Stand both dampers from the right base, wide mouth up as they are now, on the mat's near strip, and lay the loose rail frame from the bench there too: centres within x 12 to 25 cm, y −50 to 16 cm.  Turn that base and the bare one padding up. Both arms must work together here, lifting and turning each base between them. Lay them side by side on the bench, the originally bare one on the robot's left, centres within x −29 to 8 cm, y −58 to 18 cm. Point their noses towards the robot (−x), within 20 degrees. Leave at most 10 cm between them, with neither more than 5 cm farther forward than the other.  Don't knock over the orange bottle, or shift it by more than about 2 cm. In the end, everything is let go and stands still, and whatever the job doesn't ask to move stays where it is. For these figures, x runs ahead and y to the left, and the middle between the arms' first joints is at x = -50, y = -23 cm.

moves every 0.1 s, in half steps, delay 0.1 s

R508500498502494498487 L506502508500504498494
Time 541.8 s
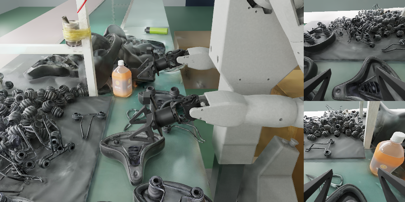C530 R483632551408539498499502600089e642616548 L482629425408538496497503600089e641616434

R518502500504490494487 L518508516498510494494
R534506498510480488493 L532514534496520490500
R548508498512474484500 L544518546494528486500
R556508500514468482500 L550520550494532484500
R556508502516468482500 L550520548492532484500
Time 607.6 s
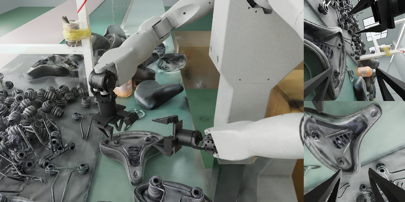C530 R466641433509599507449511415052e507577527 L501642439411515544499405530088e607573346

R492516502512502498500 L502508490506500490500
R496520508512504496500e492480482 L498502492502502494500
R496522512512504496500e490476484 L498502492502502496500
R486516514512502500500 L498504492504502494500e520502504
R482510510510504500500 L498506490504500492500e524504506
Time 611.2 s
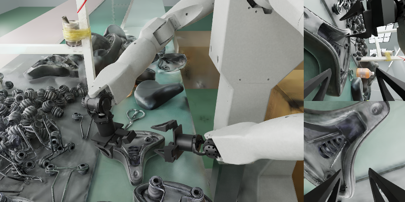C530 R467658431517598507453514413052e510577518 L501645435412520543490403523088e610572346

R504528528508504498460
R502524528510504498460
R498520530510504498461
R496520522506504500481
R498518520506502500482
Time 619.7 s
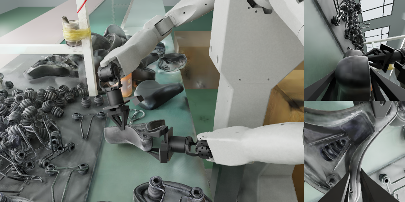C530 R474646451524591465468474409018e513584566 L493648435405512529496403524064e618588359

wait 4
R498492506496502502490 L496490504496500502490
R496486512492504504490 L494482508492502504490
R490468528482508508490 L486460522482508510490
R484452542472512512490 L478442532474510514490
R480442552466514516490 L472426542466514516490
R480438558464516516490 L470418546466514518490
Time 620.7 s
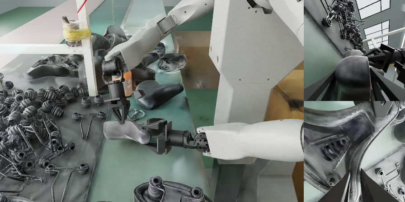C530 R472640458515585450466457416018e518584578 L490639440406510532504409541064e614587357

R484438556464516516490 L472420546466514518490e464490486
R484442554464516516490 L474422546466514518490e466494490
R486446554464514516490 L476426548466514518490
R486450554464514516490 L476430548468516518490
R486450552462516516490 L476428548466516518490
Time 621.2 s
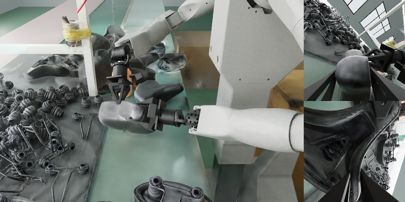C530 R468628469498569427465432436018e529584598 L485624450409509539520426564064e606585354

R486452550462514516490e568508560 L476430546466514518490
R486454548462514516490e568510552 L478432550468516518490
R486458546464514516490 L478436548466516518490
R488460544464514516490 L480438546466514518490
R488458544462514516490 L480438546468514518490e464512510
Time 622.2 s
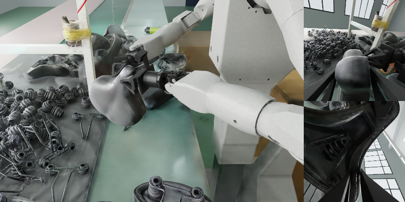C530 R461610489466509406481402498018e555588617 L475599471417515554552485584063e586586355

R480466530462514518490 L478448540466514518490
R478468528462516518490e526536476 L478452538466514518490
R474468526460516516490e522540470 L476452534466514518490
R476468520460516516490 L476452534466514520490
R476470518460516516490 L478454532466514520490e444500518
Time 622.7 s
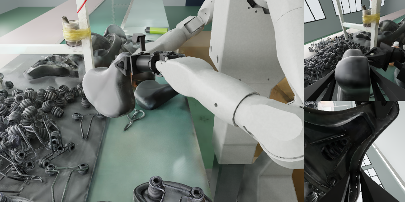C530 R457604496457473414499405531018e561596612 L471589481423523559563521575063e572586358

R472468520460516516490 L476454532466514520490e442498518
R470466518460516516490 L476456532466512520490
R468466514460516518490 L474456530466512520490
R468466514460516518490e506558416 L474456526466514520490
R468466510460514516490e508560404 L474458524468514520490
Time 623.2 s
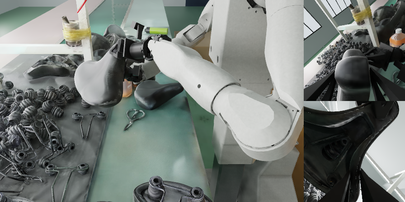C530 R451598500455442432517419557018e561605600 L466582488426530560566551556063e558583361

R472472508462514514490 L478464520470512516490
R480480502470510508490 L484474516478508512490
R476474506470512510490e508542408 L482466516478510514490
R470462508466514516490e532566338 L480464522474514516490
R472470506466512514490e544568310 L480466516476510516490
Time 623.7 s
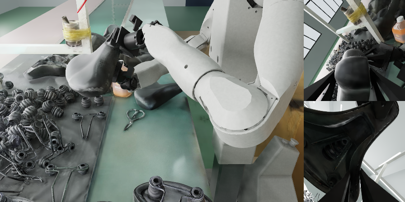C530 R447594502456427448528434570018e563614584 L462577492428535559564567538063e547577362

R480482498470510508490e546560300 L486478508482506510490
R488494498478508506490e538544342 L494488504492504506490
R492500500482506502490e530528382 L496494502
R496500500486504500490e518516422
R500496500490504500490 L502494504
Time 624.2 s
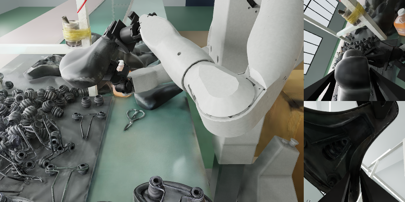C530 R444592501458419458534444576018e568622561 L459574493428538558562574528063e541573363

R498488506492504502490 L504494506
R498484508494502504490 L502490508
R498484508494502502490 L502490506
R498486508494504502490 L504492506
R498486510494504502490 L504492506
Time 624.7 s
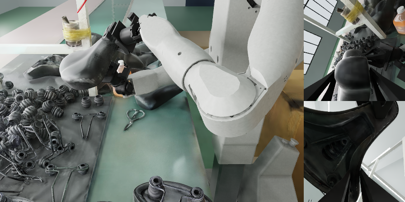C530 R444593501458419460533444576018e569623556 L459575492428539557562573527063e541572363

R498486508494502502490 L502490506
R498484508494502502490 L502490506
R498484508494504502490 L502490506
R498484508494504502490 L504492506
R498486508494502502535 L502490506
R498486508494502502535 L502492506
R498486508496502502530 L502492506
R498490504498502502510 L496484502502500508490
R498492506 L494478500502498508490
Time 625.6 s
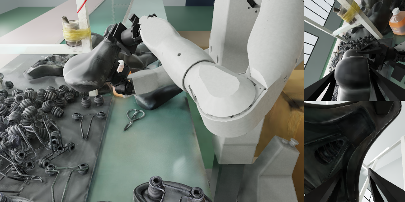C530 R444592501458418461534446577051e569623556 L461577493430542558565571527063e541572363

R498494504 L494484500500498506490
R498494504 L496488500
R502502508 L488474496
R506512510 L482462488
R516526522500502498525 L486458478502504508490
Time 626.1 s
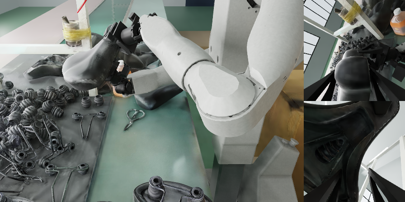C530 R444591503459417462536447577051e571623556 L461575494430541559565571527063e542571362

R526542528500502494525 L494462470500508512490
R534536536508498488514 L518502470498512514490
R530518554512500484500 L534530476496514514490
R528498568512502486500 L548548484498516512490
R526498572514502486500 L552554486498516510490
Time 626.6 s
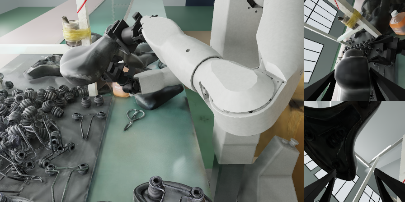C530 R449597510452423458531440574075e580624558 L464574489433535565560577520063e547567356

R528500562516500484500 L550550488500514512490
R530500562514500484500e550484592 L546542488500512512490
R530502566514500486500e546476604 L550546490498510508490
R528504566518500484500 L550548490498510508490
R528500568516500484500 L548542490500508510490
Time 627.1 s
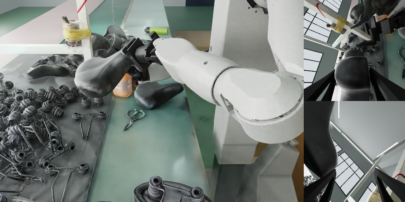C530 R454596525443435450522429567075e591622576 L478588488439532573557581512063e557567350

R528500564514500484500 L548540490500508510490
R530504558516500484500e540456598 L552544492500508508490
R530502558516500484500e538448602 L552542494500510506490
R528500564518500482500e538442602 L552542494502508506490
R528500568518500482500 L550540494502506508490e538508492
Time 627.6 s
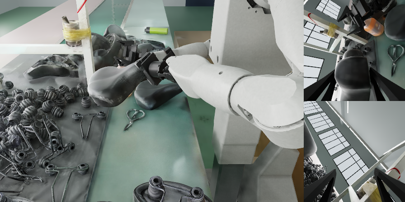C530 R461595541434452442511418556075e601612598 L492601486444529578553584506063e567566347

R528500562516500484500 L550542494500506508490e538510494
R528504554514498484500 L552548494500506506490
R526504550514498484500 L554550494500508504490
R526506548514500486500 L550546494500506506490
R522502548512500488500 L548544494500506506490
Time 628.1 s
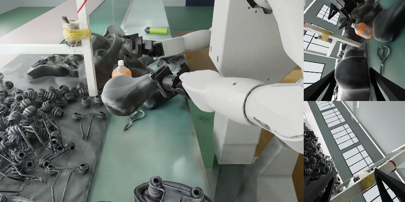C530 R466594556429467438500411546075e609600615 L505614485448528581550587502063e574568345

R522504542512500486500 L550542494502506506490
R520504538510500488500 L552544494502508506490
R520502536510500488500 L552544494500506506490
R518506532510498490500e516450540 L550546494500506506490
R518504528508498490500 L550544494502506506490
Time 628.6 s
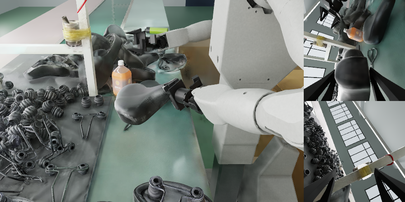C530 R470594565426479436492408539075e614589625 L518625484452526584546589499063e579569345

R514504524506500492500 L550544496502508506490
R514502522506500492500 L552546496500506506490
R510504518506500492500 L546546496500506506490e524516506
R510506514506498494500 L538544500502504504490
R506502508 L526530502
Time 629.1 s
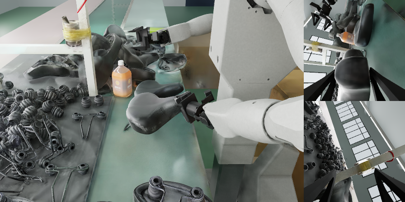C530 R472594571425486435487407534075e617581630 L529638482456525586542591495063e583571345

R504502506502500496500 L518526504502502502490
R504502504 L508520504504502504490
R504502502 L504520502
R502500502 L506518502
R502500502 L508512504
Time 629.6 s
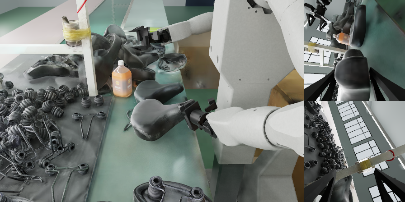C530 R473594572425488435485407534075e618579632 L532645482457525587542591495063e585574347

L504504504
R502500502 L500502504
L500504504
R502500502 L500508504
R500500502502500498500 L500508504
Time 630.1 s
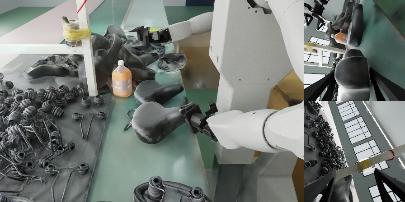C530 R473594572425488435485407533075e618579632 L533648482457525587542591495063e585576348

L500500504
L500494504
L500492504
L500492504
L500492504
L500492504
L500492504
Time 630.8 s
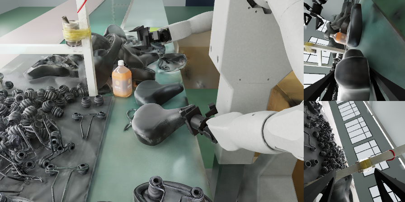C530 R473594573425489434485407533075e618578632 L533650482457525587542591495063e585577348

L500494502
L500496502
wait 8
L502510500
L504522500
L506534498
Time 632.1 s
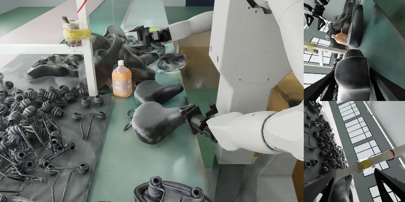C530 R473594573425489434485407533075e618578632 L533650483457523587541591496063e585578349

L506538498
L506530498
L504524500
L502518500
L502518500
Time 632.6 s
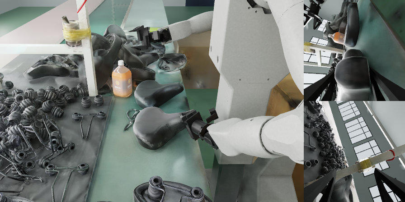C530 R473594573425489434485407533075e618578632 L534656482457523587541591496063e585580351

L502518500
L502520498
L502520498
L502518496
L502516496
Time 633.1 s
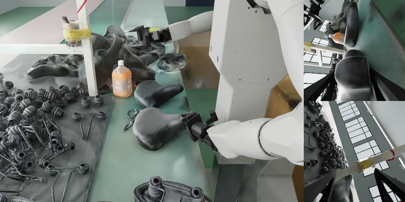C530 R473594573425489434485407533075e618578632 L534658483456521587539592498063e585582352

L504516496
L504514496
L504512498
L504510498
L502508498
L504508498
L504510496
L504510496
L502508496
L502510498
L504510498
L504508496
L504508496
L504508496496502498527
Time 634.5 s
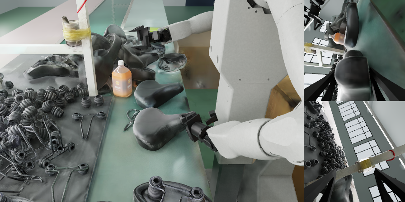C530 R473594573425489434485407533075e618578632 L534658483457521588539592497063e585582352

L504508496496502498527
L502508496498500498525
L500510494498498498506
L502510494
L500510494
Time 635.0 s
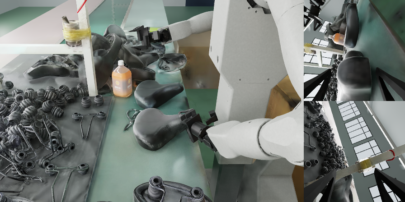C530 R473594573425489434485407533075e618578632 L534658484457521588539592497088e585582352

L500510494
L500508484
L502508472
L500504450
L498502430
L496502420
L494500422
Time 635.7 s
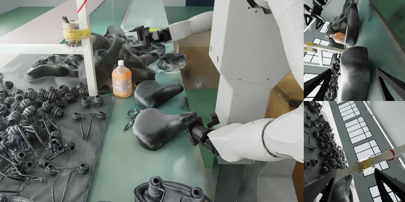C530 R473594573425489434485407533075e618578632 L534657474458521588539592497088e586577348

L496502450
L490480456
L486456454
L484446466
L482458466
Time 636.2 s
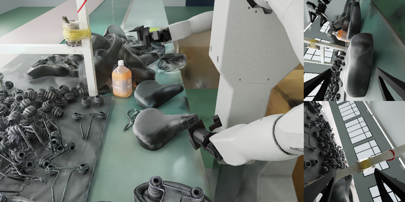C530 R473594573425489434485407533075e618578632 L533651465458520588540592498088e588568343

L492482482
L498494494
hold
L500504496
L500504496
L500504496
L500504496
L500504496
hold
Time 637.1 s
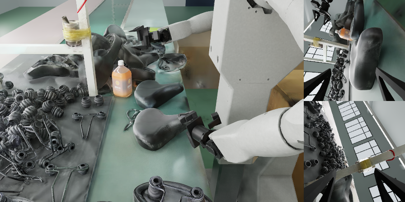C530 R473594573425489434485407533075e618578632 L531647462457521588539592497088e588563341

hold
hold
hold
hold
hold
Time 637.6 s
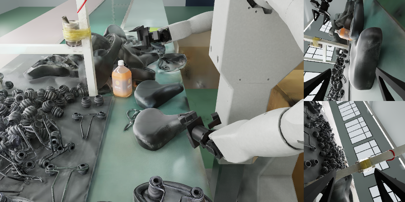C530 R473594573425489434485407533075e618578632 L531647462457522588540592497088e588563341

hold
hold
hold
hold
hold
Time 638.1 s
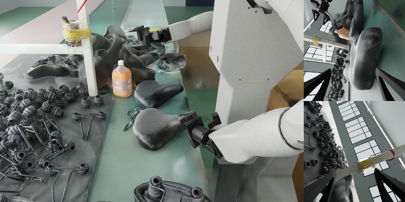C530 R473594573425489434485407533075e618578632 L531647462457522588540592497088e588563341

hold
hold
hold
hold
hold
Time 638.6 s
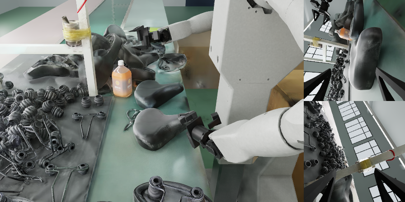C530 R473594573425489434485407533075e618578632 L531647462457522588540592497088e588563341

done
